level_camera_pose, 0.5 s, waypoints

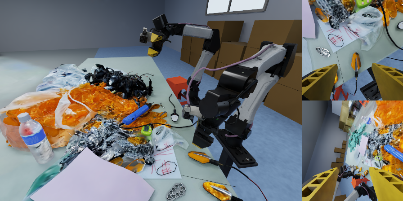R 0 109 748, -44 25 -86, -21 90 37, 68. L 170 372 396, -35 92 16, 41 0 91, 77. Camera 503, 0 49 87, 100 1 0
R500527437456525414479590537068 L542593349465592516541500591077

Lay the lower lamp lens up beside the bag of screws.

L543592349466593516540499591077
